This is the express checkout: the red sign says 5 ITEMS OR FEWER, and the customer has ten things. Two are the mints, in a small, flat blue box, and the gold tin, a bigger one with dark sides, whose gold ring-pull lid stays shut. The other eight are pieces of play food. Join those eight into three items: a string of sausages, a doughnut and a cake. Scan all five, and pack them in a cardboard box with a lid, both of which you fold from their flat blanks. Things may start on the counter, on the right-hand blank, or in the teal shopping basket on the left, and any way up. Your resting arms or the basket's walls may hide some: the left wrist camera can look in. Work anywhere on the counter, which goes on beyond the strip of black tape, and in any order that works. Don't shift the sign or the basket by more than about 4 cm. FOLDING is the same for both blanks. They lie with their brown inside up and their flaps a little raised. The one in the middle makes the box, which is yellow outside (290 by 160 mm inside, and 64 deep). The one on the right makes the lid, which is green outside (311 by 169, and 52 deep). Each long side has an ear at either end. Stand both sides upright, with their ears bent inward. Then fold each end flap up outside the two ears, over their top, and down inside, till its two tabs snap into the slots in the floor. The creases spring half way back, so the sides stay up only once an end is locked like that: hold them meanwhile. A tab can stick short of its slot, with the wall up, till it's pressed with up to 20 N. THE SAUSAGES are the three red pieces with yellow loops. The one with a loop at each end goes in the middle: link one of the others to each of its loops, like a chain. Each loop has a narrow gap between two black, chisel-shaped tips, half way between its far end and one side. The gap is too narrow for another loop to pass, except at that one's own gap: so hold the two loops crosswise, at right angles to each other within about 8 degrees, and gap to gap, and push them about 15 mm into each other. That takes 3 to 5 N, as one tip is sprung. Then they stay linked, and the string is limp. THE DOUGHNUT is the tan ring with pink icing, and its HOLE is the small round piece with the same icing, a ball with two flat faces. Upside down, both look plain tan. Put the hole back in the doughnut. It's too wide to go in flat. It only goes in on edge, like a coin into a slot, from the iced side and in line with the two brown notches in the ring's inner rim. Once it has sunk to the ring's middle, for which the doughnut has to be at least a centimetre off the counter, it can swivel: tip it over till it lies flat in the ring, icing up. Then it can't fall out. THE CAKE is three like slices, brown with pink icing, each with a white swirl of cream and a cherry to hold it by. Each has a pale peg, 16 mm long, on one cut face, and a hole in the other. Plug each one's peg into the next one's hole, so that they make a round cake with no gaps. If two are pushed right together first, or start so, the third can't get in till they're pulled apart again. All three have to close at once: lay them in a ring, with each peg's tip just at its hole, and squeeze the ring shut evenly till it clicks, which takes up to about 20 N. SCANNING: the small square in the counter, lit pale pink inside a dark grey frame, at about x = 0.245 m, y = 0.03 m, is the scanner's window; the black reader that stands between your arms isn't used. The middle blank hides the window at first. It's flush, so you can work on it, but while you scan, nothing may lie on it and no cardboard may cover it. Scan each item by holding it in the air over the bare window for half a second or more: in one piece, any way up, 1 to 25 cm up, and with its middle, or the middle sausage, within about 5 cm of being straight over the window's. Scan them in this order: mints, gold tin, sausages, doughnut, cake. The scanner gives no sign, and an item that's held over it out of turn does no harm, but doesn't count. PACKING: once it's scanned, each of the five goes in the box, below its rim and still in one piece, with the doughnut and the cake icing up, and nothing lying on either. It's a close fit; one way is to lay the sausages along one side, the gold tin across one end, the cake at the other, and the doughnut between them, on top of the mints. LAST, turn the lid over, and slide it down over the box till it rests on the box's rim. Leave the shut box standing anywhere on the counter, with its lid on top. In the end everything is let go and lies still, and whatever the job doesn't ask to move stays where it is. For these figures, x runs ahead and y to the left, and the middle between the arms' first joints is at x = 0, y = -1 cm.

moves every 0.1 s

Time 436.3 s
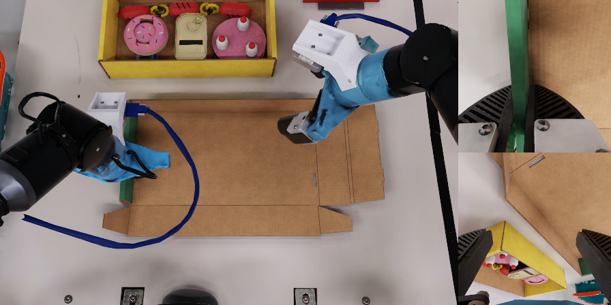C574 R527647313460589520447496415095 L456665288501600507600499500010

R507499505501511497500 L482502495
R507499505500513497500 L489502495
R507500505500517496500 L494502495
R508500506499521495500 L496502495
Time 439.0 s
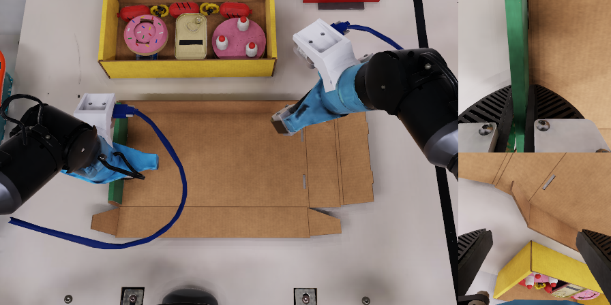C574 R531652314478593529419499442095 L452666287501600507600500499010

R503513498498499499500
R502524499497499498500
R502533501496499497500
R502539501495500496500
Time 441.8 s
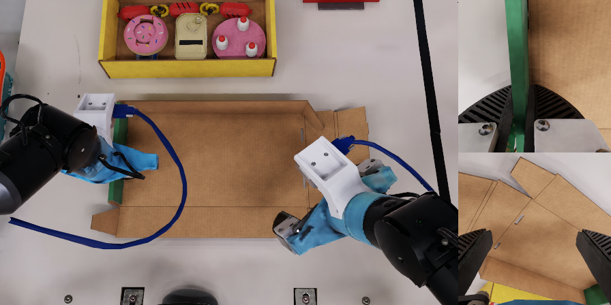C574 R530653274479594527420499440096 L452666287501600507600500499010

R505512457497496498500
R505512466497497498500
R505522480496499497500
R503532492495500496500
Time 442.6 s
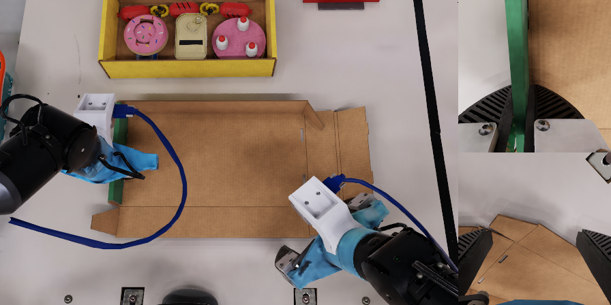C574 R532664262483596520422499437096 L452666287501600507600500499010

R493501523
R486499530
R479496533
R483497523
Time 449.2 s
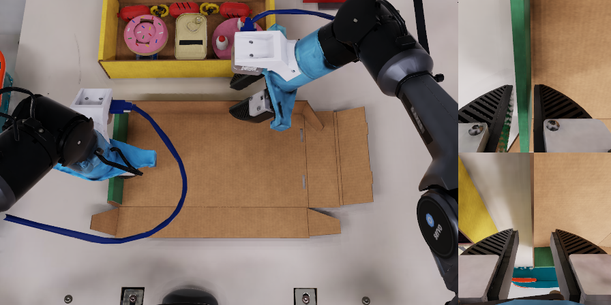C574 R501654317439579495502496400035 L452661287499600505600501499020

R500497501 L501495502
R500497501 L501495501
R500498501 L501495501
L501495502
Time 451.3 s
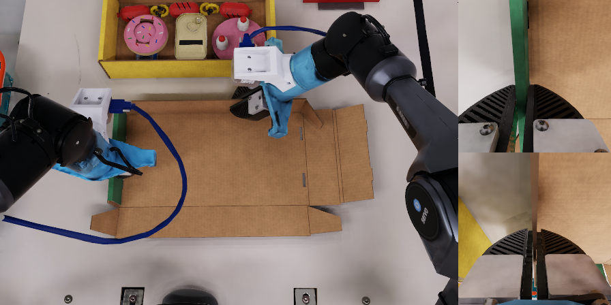C574 R501665317440580496503496400002 L452661287500600505600500500009

R499502498 L500497501501501500492
R499502499 L500497501
R499502498 L500498501501501498492
R499502499 L500498501501501496492
R499503498 L501498501501501493492
R499503498 L501499500501501491492
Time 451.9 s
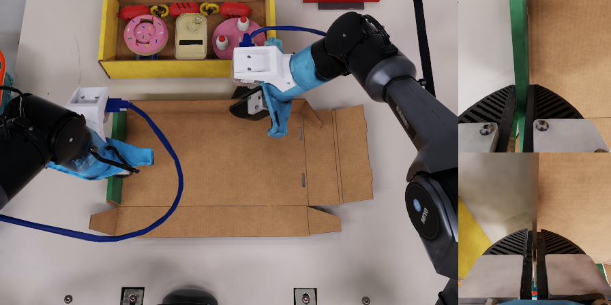C574 R501665317440580495502496400002 L452661287503600505600497500009

R500503499 L502499500502501490492
R501504499 L503499501502501489492
R501504499 L504499501502501489491
R501504500 L504499501502501489490
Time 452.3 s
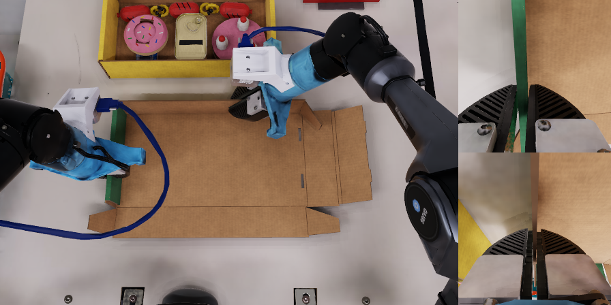C574 R500665317440580495502496400002 L452660287513599505599487500011

R501505500 L504499500502501489490
R501505500 L504499501501501489490
R501505500 L504499500501501489490
R501505500 L504499500501501489490
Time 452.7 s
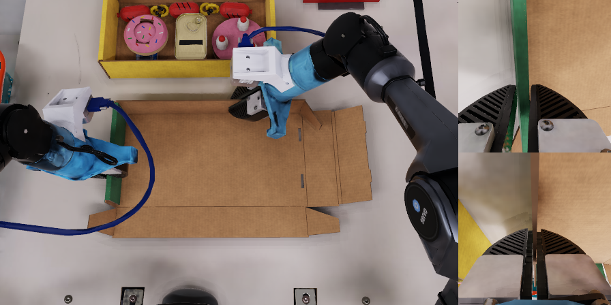C574 R500665317440580495502496400002 L452660287523597505597477499014

R501506500 L504499500502501488490
R501506500 L504499500502501488490
R501505499 L504499500501501492490
R502505499 L504499500501500495490
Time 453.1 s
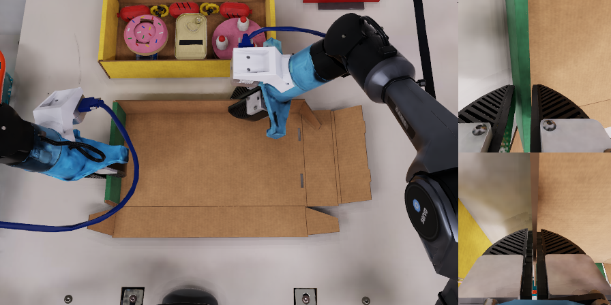C574 R500665317439579496502496400002 L452660287532595506595468499016

R502506499 L504499500501500497490
R502506499 L504499499
R502505499 L504499499
R502505499 L504499499
R502506499 L504499499
R502506499 L504499499
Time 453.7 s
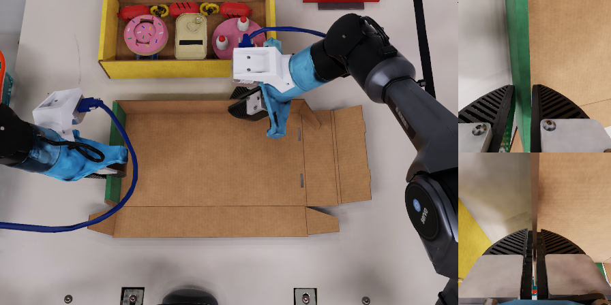C574 R500665317439579496502496400002 L452660287533594506595467499016

R502506499 L504499500
R502505499 L503499500
R502506499 L502499500
R502505499 L502499500
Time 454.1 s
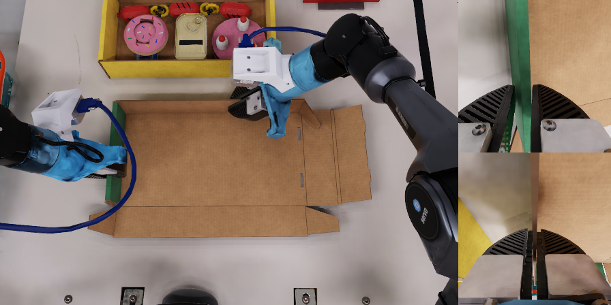C574 R500665317439579496502497400002 L452660287533594506594467499016

R502505499 L502499500
R502505499 L502499500
R502505499 L502499500
R502505499 L502499500
R502505499 L502499500
R502505499 L502499500
R502505499 L502499500
R502504499
R501504499
R501505499 L501499500500500506490
R502505499 L500499500500500512490
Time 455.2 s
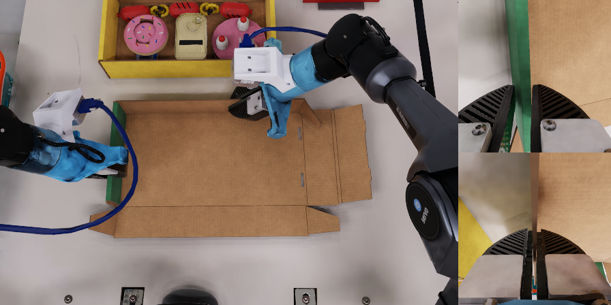C574 R500665317438579496503497400002 L453660287531595506595469499016

R501504499 L500499501500500516490
R500504498 L498499502501500518490
R500504498498502499499 L497499503501500519486
R500504498497502499499 L496499504501500520487
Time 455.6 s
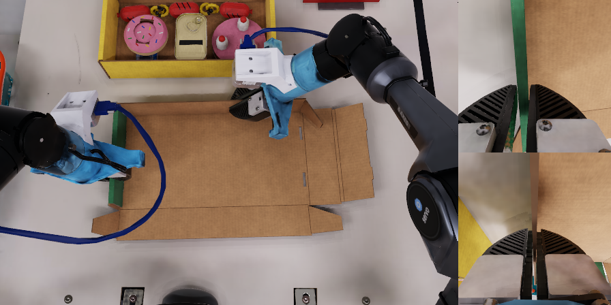C574 R501665317438579495504498400002 L453660286514599505599486501011

R500504499494502499499 L496500505501501517489
R500504499493502499499 L495501506502502513490
R500504501491503499499 L496501506502502508491
R500504501491503499499 L496502506502503505491
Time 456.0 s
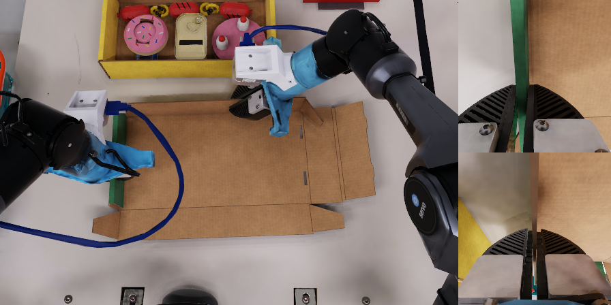C574 R500665317438578493505495400003 L453660286503600505600496503009

R500504500490503499499 L496503506501503502492
R500504499488504498499 L496505506501504500492
R500504498487505498498 L496505506502505498492
R501504496486505498498 L495506506502506496491
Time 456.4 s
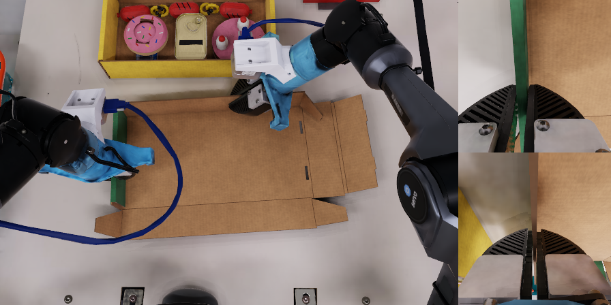C574 R500665319439578490507493401003 L454659286506600505600494505010

R501504495487506498498 L495507505502506495491
R501504495489506499498 L494508505502506494490
R501504494490506498498 L494509504502506494490
R501504495490506498498 L495510504502506494490
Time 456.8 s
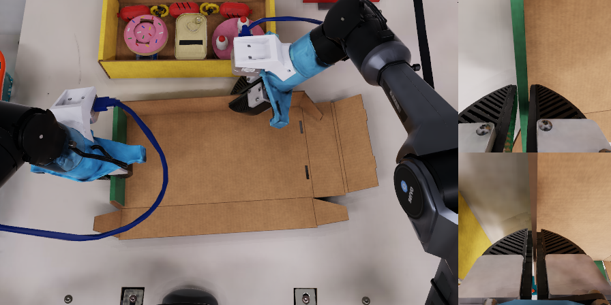C574 R500665319439578487507489401003 L454658287518598506598482504013

R501504495491506499498 L495510504502505494490
R501504495491505499498 L495510503502505494490
R501504495491505498498 L495511503502505495490
R501504495492505498498 L495511503502505496490
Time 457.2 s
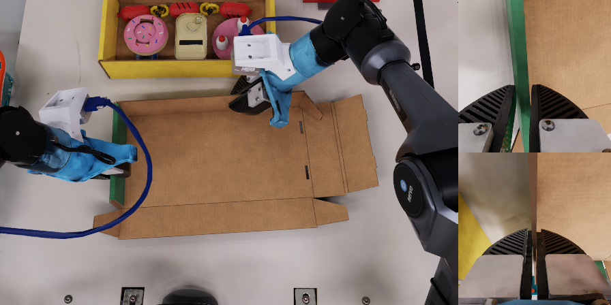C574 R500665319439578487507488401003 L454658287528596507596472503015

R501504495492505499498 L495511503501504499490
R501504495492505499498 L494511503501504502490
R501504495492505498498 L494511502501504503490
R501504495492505498498 L494511502501504503490
R500504495492505499498 L494511502501504503490
R501504495492505499498 L494512502501504503490
R501504495492505498498 L494511502501504503490
R501504495492505498498 L494511502501504503490
R501504495492505499498 L494511502501504503490
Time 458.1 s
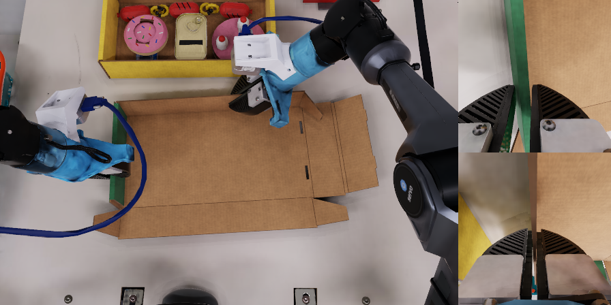C574 R500665319439578487507488401003 L454658287530595507595470502016

R501504495492505499498 L494511502501504503490
R501504495492505498498 L494512502501504503490
R500504495492505498498 L494512502501504503490
R500504495492505499498 L494511502501504503490
R501502493496505499498 L494508502501504507490
R501500491500505499498 L494506502501503512490
R500500492502505499498 L493506502500503516490
R500501495504504499498 L493505503500502518490
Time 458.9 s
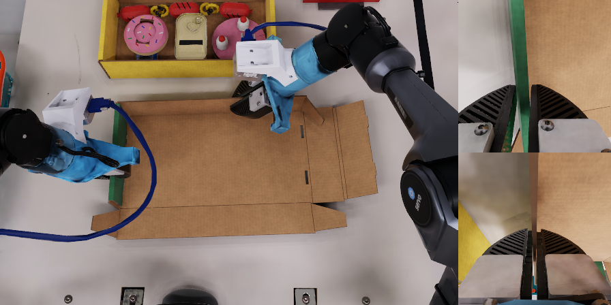C574 R501665317438578491504491400003 L454658287521597507598479500014

R499500498505503499498 L493505503500501518487
R499500500505503499499 L494504503500501518488
R498500500504502499499 L494503503500501515515
R497500501 L494502504500501512516
